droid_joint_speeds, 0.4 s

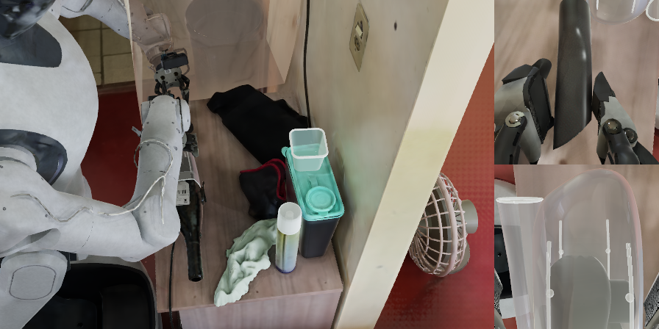R joints -39 -99 3 -71 -49 -7 64, 247 224 60, 0 38 -93, 100 -1 0, 120. L joints 67 -32 -34 -46 104 -39 77, 275 379 61, 21 -88 -42, -97 -23 -1, 30. Camera 286 -775 1257, 10 61 -79, 99 -15 0

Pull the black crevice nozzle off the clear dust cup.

[0.09, 0.20, 0.12, -0.48, 0.11, 0.10, 0.30, 0.00, 0.11, -0.10, -0.05, -0.23, -0.73, 0.05, -0.63, 1.00]
